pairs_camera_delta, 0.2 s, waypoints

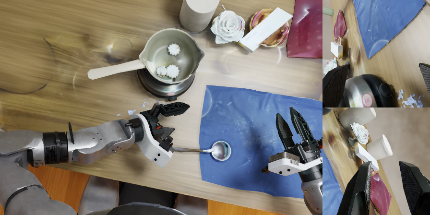R 250 17 742, -35 -92 20, 48 -35 -80, 30. L 38 30 826, 80 -19 58, -36 61 70, 81. Camera 870, 5 -13 -99

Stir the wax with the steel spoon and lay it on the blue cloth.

R: position x=+0 y=+0 z=+0 rotation rx=+0.4 ry=+0.4 rz=+0.0 grip=+1 | L: position x=-19 y=-7 z=-10 rotation rx=-7.4 ry=+0.2 rz=-2.8 grip=+1
